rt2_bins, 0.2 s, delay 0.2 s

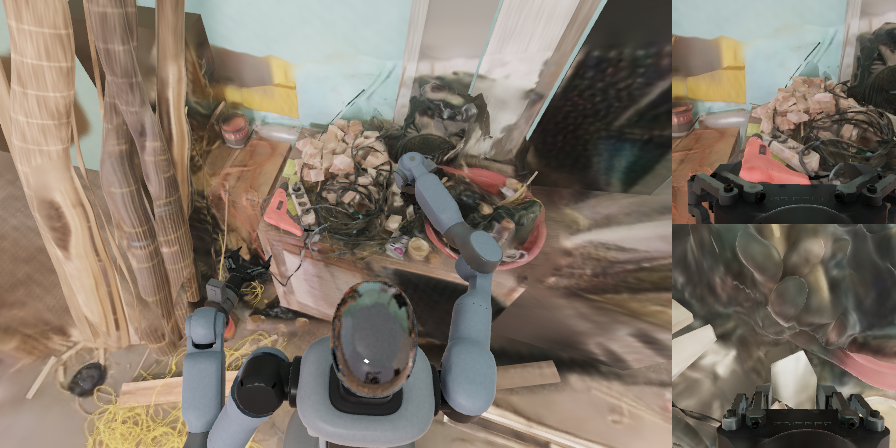R 699 -191 83, 13 -15 -98, -77 -63 -1, 45. L 423 335 209, 93 -25 -27, -25 -97 2, 103. Camera -163 47 1273, 55 3 -83, 6 -100 0

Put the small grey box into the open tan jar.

0 117 123 131 118 104 145 185 128 128 128 128 128 128 0
